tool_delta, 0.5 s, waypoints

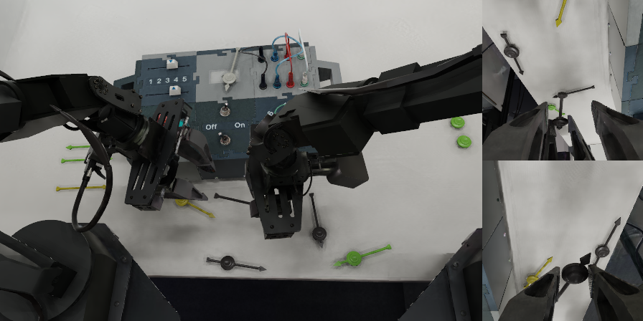R -25 596 222, -22 97 -3, 11 -1 -99, 23. L -101 578 250, 47 88 -10, 24 -2 97, 39. Camera 706, -8 90 44, 100 8 0

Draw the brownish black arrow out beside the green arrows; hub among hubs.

R509498494500499498497 L495496508501500500501
